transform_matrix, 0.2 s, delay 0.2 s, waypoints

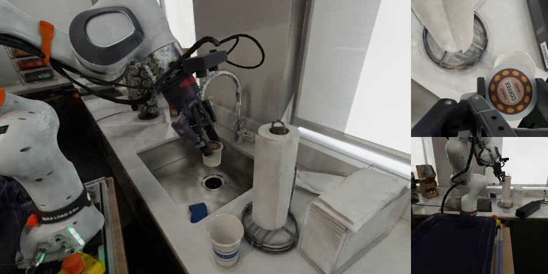R 364 -202 308, 29 -36 -89, -74 -68 3, 49. Camera 195 -562 550, 35 80 -48, 90 -43 -8
matrix: 0.612 -0.737 0.287 0.364 -0.646 -0.675 -0.357 -0.202 0.457 0.034 -0.889 0.308; gripper: 0.049

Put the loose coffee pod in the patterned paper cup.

matrix: 0.421 -0.838 0.347 0.340 -0.810 -0.519 -0.272 -0.227 0.409 -0.167 -0.897 0.295; gripper: 0.009
